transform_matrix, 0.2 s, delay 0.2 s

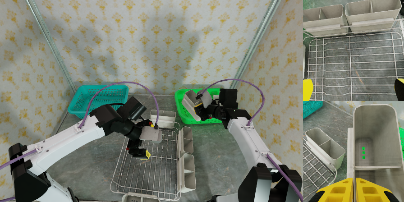R 406 -251 245, 69 43 -58, 57 -81 7, 3. L 211 -22 241, 4 -57 -82, -98 13 -13, 90. Camera -100 -41 810, 70 2 -72, 3 -100 0
right matrix: 0.442 0.575 0.689 0.406 0.386 -0.815 0.433 -0.251 0.810 0.074 -0.582 0.245; gripper: 0.003
left matrix: -0.183 -0.982 0.035 0.211 -0.811 0.131 -0.570 -0.022 0.555 -0.133 -0.821 0.241; gripper: 0.090

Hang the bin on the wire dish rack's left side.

right matrix: 0.304 0.779 0.548 0.332 0.514 -0.618 0.595 -0.201 0.802 0.100 -0.588 0.247; gripper: 0.000
left matrix: -0.257 -0.965 -0.057 0.257 -0.618 0.210 -0.758 -0.030 0.743 -0.160 -0.650 0.280; gripper: 0.091
